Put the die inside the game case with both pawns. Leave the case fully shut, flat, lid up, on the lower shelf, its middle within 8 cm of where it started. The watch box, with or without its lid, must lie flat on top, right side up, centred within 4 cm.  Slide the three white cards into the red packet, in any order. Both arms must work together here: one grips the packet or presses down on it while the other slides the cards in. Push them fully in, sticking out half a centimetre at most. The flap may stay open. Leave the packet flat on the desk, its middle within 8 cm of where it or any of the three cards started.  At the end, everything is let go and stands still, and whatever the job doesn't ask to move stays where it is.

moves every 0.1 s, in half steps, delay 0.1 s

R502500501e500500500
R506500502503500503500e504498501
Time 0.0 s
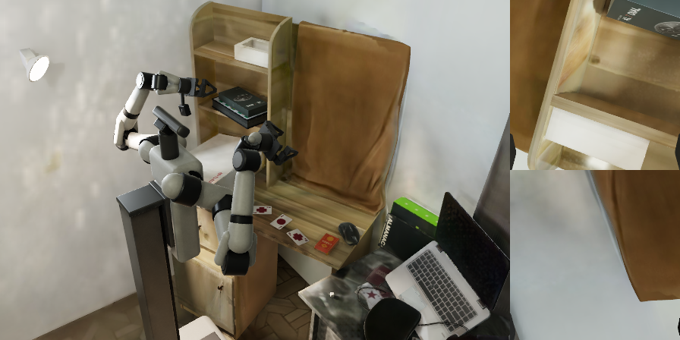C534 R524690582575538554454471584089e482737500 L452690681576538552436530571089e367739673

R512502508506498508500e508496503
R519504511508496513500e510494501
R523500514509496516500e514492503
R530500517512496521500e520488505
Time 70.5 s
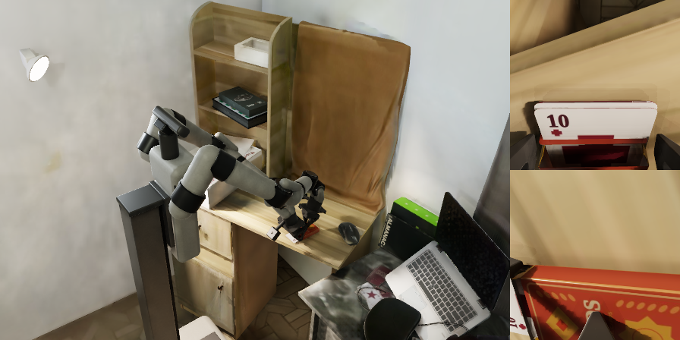C534 R547820629471594484582533547000e514731572 L538822620526595517443500582065e455738658

R492506499 L489480490496494499496
R492506499 L486488497492484497500
R492506499 L480498495484472492490
R492506499 L477506492478462490490
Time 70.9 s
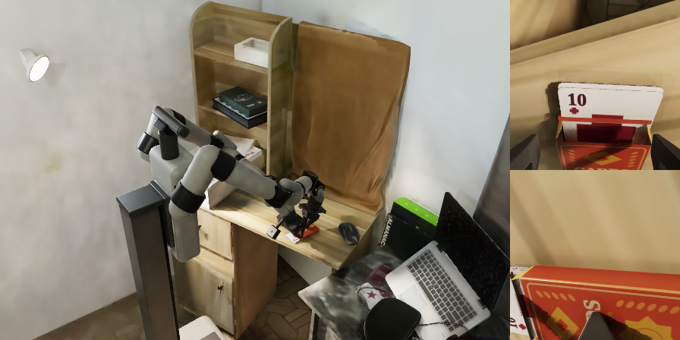C534 R547820629471594484582533547000e514731572 L537817618529594515438506578060e453739660

R492506499 L473512486472458490490
R492506499 L474512484470454489490
R492506499 L474512483470454488490
R492506499 L474512483470454488490
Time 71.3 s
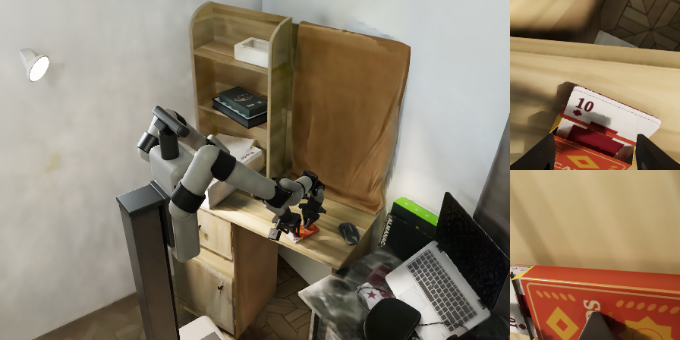C534 R547820629471594484582533547000e514731572 L534817617534594508419525553042e446746664

R492506499 L476510483470456488490e453564494
R492506499 L478510484473456486490e453566488
R492506499 L479512486476462490490
R492506499 L480512485477468492490
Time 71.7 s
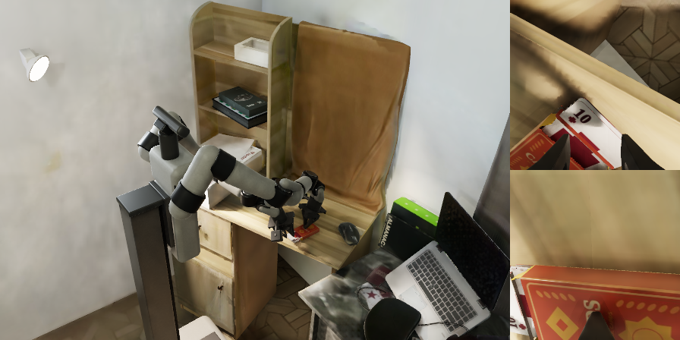C534 R547820629471594484582533547000e514731572 L531818614542591503411541520026e438757663

R492506499 L487510489484476492490
R492506499 L490510492487480493490
R492506499 L493516495492488497492
R492506499 L497520497496494499495
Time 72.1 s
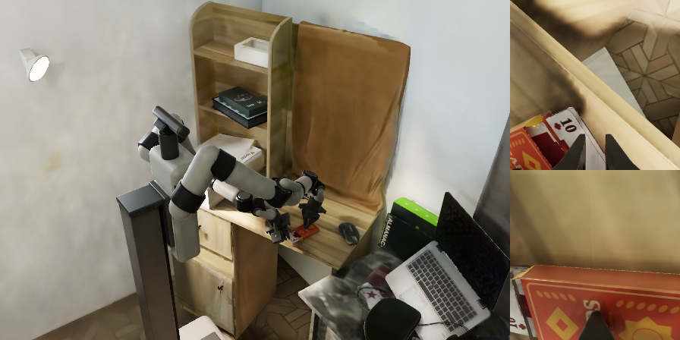C534 R547820629471594484582533547000e514731572 L529820612547589501411547501008e434763660

R492506499 L498518499498498499495
R492506499 L497516501
R492506499 L500512500
R492506499 L500514500
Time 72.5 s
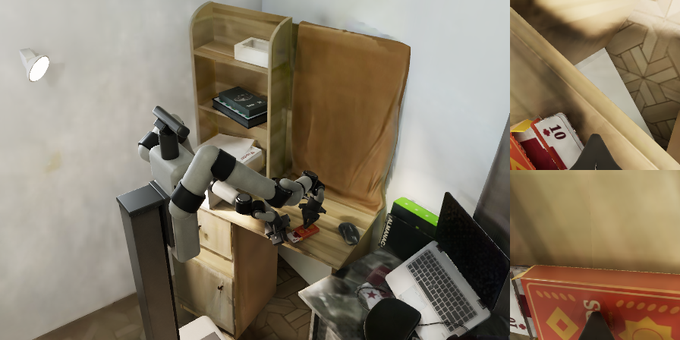C534 R547820629471594484582533547000e514731572 L529822613547588501412547499000e434764659

R492506499 L500512500
R492506499 L504508499497500501505
R492506499 L511504504
R492506499 L513504505
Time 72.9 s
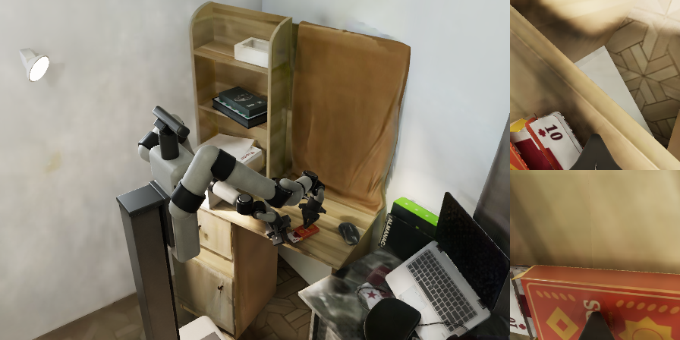C534 R547820629471594484582533547000e514731572 L530824615547588502412547499000e434765659

R492506499 L513504505
R492506499 L513502505
R492506499 L515502505
R492506499 L515502505
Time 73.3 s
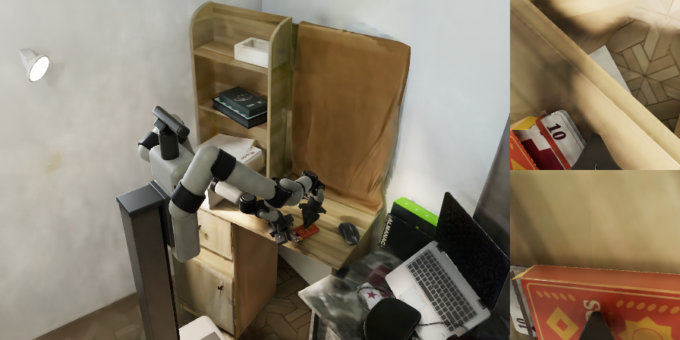C534 R547820629471594484582533547000e514731572 L532824616547588501412547499000e435764659

R492506499 L514502507
R492506499 L512502508
R492506499 L511502506
R492506499 L509502505
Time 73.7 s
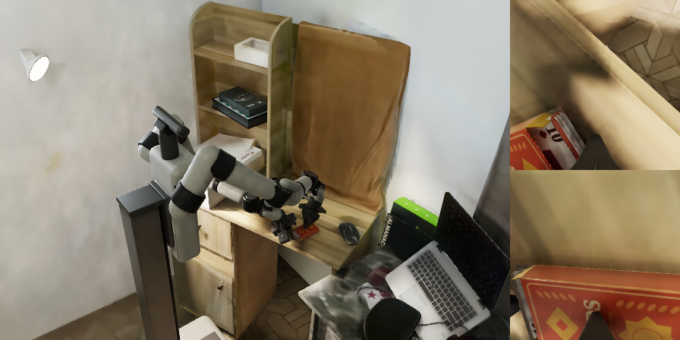C534 R547820629471594484582533547000e514731572 L535824618547588501412547499000e436764658

R492506499 L509502503
R492506499 L510502508
R492506499 L510502508
R492506499 L508502507
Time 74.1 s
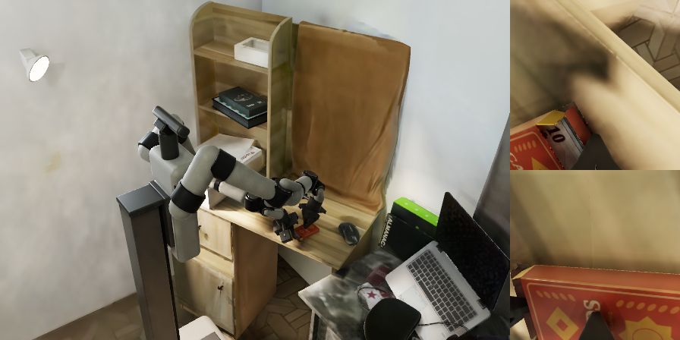C534 R547820629471594484582533547000e514731572 L537824619547588501412547499000e437764658

R492506499 L510502508
R492506499 L511502510
R492506499 L511502510
R492506499 L509502510
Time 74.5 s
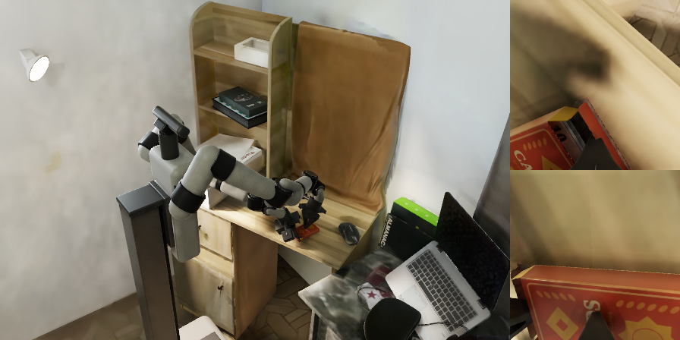C534 R547820629471594484582533547000e514731572 L539824620547588500412547499000e438764658

R490506499 L507502509
R490506499 L506502508
R490506499 L504502508
R491508497 L503502510
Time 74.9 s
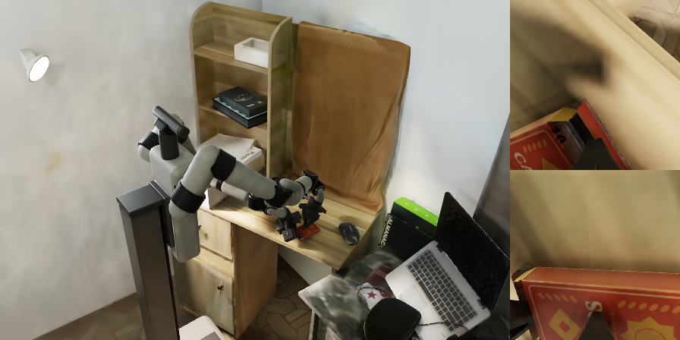C534 R548820629471595484582533547000e514731572 L540824620546589500411546499000e438763657

R490506499 L503502510
R490506499 L501502509
R490506499 L502502507
R490506499 L504500508
R490506499 L502500507
R491506497 L501502509
R492506497 L504500508
R492506497 L504500506
R492506497 L504500508
R492506499 L501502509
R494506498 L500498506
R498506499 L498494506
R498504499 L496490501
R500502500 L495488496
R500498500 L482486496
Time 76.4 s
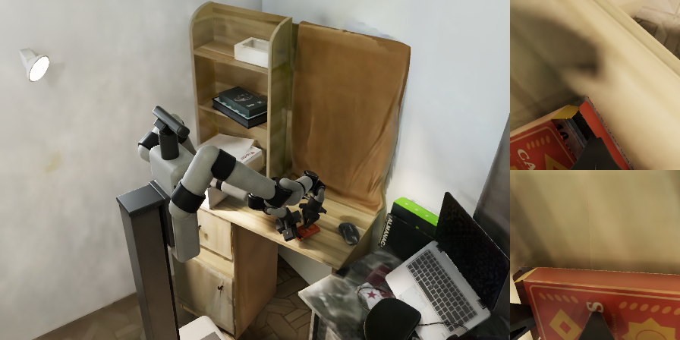C534 R548820629470594484581534547000e514731573 L540823620547588500412547498000e438763658

R500496500e499484508 L468484493
R500494500e499480508 L444484491501504503514
R504490501 L430484494502506505507
R506488502 L433482510508518513521
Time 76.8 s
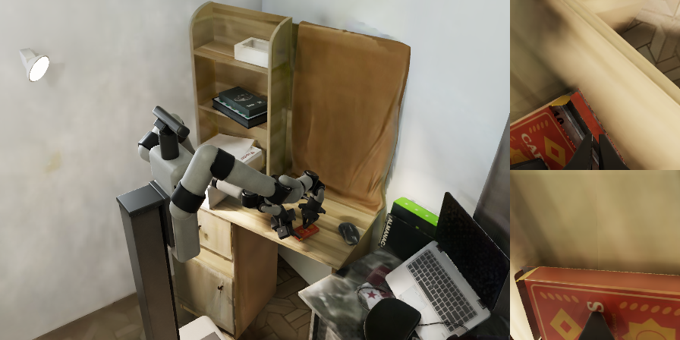C534 R546820629469594483581535547000e514730574 L533819618548588499412548500006e434761662

R508484501 L443480523510528519516
R508466503501500496514 L451476531512534519535
R510448501501500496506 L453476532514538522525
R513428488507496486533e511438455 L458480530512534521531
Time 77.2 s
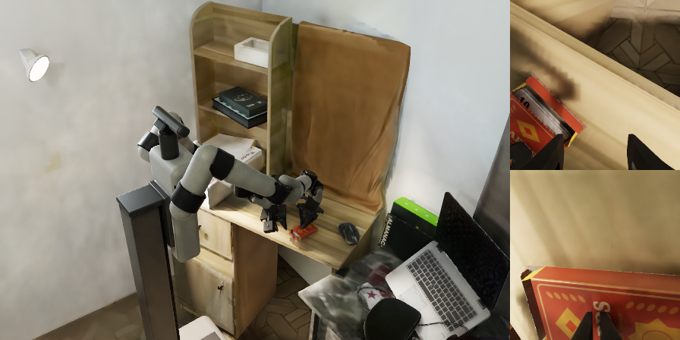C534 R544819629468593483580536548005e515728572 L522814621537593497410537522041e430753671

R516416474513494475530e513420426 L467480529511530517519
R520426467514494471540 L474484520508524513520
R525440466514494473536 L475488517506518513512
R518460472511496481534 L483490511504512508510e493490508
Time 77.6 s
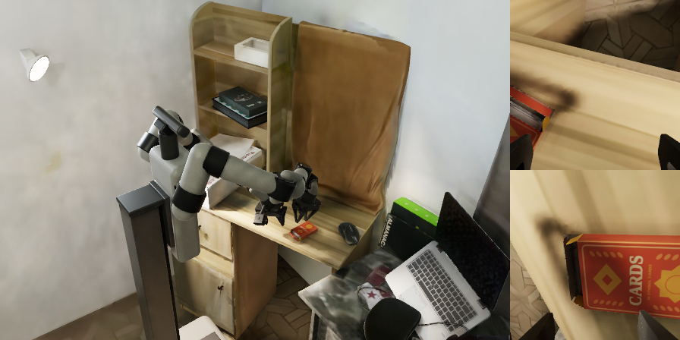C534 R543807625480597489580523556053e516717561 L516811625526597497413525543072e429744676

R514470484507498487519 L489494507502508505505e492498504
R519476494503500491507 L491500501
R516480502503502492500 L490504499
R516484503502502494500 L492504497
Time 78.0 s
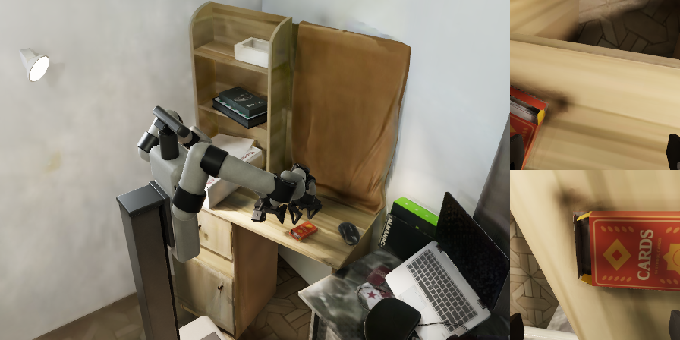C534 R543805621485599491579517558078e516714555 L515809627524597497415522547079e428742677

R514484503 L492504497
R516484502 L492504497
R516484502 L492504497
R516484503 L492504497
R516484503502502494500 L492504497
R516484503 L494504498
R514484503 L496502499
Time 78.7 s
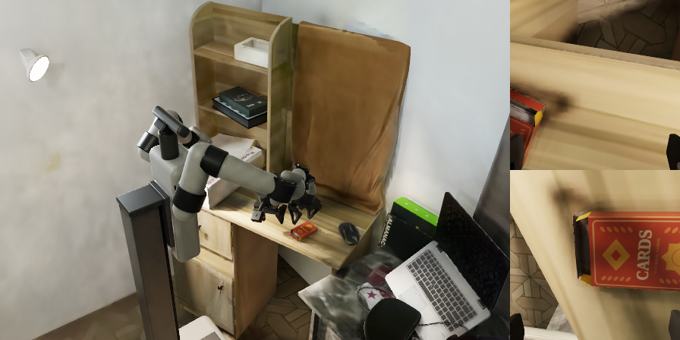C534 R543805622485599491580517558079e516714555 L514809627523597497415522547079e428743678

R516484502
R516484502
R516484502
R516484503
R516484503
R511488504
R510490501
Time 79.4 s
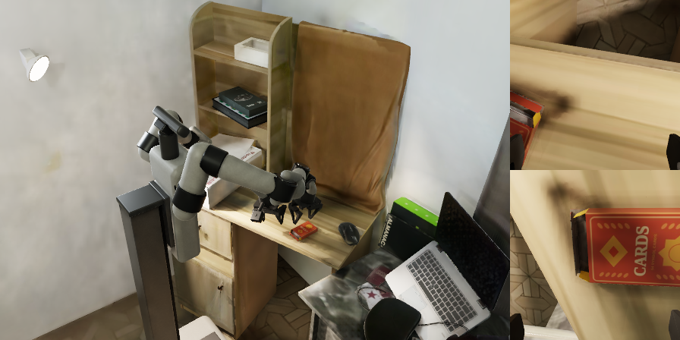C534 R543804621486599492580516558079e516713554 L514809627523597497415521547079e428743678

R510488501
R510488501
R509490503
R509490503
R509490503
R509490503
R509490503
R508490503
R506494502
R504498501
hold
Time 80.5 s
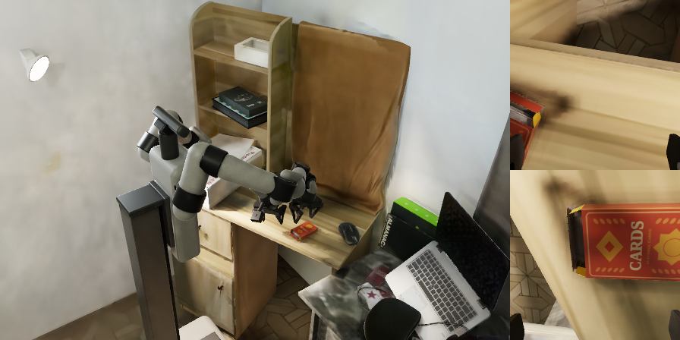C534 R544803621487599492580515558079e516713554 L514809627523597497415521547079e428743678

hold
hold
hold
hold
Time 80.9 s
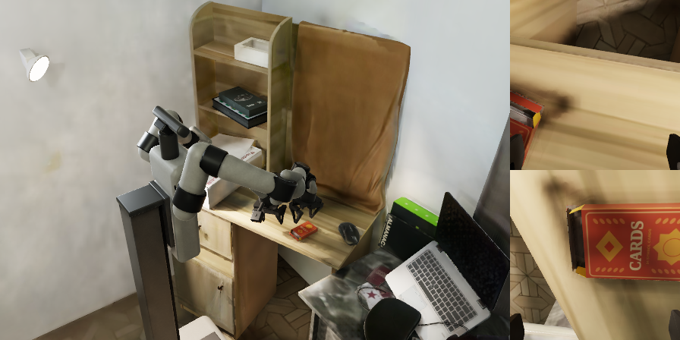C534 R544803621487599492580515558079e516713554 L514809627523597497415521547079e428743678

hold
hold
hold
hold
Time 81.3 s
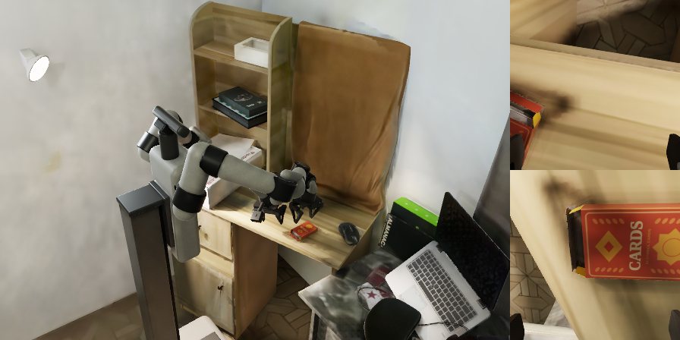C534 R544803621487599492580515558079e516713554 L514809627523597497415521547079e428743678

hold
hold
hold
hold
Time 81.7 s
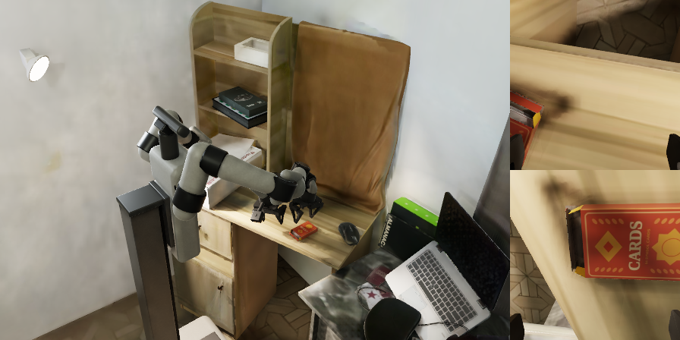C534 R544803622487599492580515558079e516713554 L514809627523597497415521547079e428743678

done
